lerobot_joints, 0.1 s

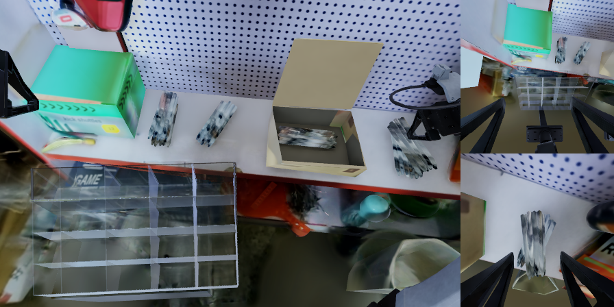R joints -36 117 95 -56 -11 -43, 371 -459 94, 26 4 -96, 15 -99 0, 72. L joints 13 78 98 -83 6 10, 279 275 312, 45 0 -89, 1 -100 1, 98. Camera 56 -3 550, 51 -4 -86, -5 -100 2
{"right_j1.pos": -35.7, "right_j2.pos": 116.9, "right_j3.pos": 94.6, "right_j4.pos": -56.5, "right_j5.pos": -10.5, "right_j6.pos": -43.5, "right_grip.pos": 73, "left_j1.pos": 12.6, "left_j2.pos": 78.0, "left_j3.pos": 97.6, "left_j4.pos": -83.4, "left_j5.pos": 6.0, "left_j6.pos": 10.4, "left_grip.pos": 100}

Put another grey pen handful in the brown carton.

{"right_j1.pos": -35.4, "right_j2.pos": 118.4, "right_j3.pos": 89.1, "right_j4.pos": -50.7, "right_j5.pos": -10.4, "right_j6.pos": -44.7, "right_grip.pos": 74, "left_j1.pos": 12.6, "left_j2.pos": 78.0, "left_j3.pos": 97.6, "left_j4.pos": -83.4, "left_j5.pos": 6.0, "left_j6.pos": 10.4, "left_grip.pos": 100}
